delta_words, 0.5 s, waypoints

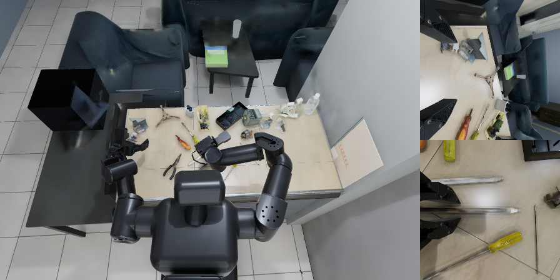R 48 1237 541, 17 98 11, 56 0 -83, 29. L -350 1146 631, 24 59 77, 95 0 -30, 103. Camera 1260, 2 88 47, 100 -2 0

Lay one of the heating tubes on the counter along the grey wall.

R right 1 down 5 tipaway 0 close 22
